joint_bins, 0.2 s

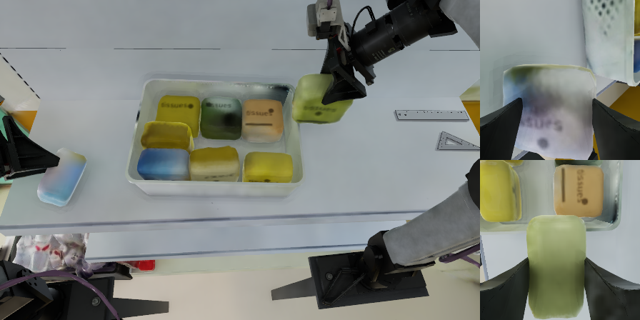R joints 1 94 93 -79 -39 -80, 315 -227 224, 12 62 -77, 99 -12 6, 52. L joints 32 95 53 -48 55 33, 266 327 88, 43 -69 -57, -20 -70 69, 71. Camera -32 -10 618, 46 -9 -88, -10 -99 5

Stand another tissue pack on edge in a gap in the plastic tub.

159 126 124 149 134 159 118 135 157 143 99 143 152 198
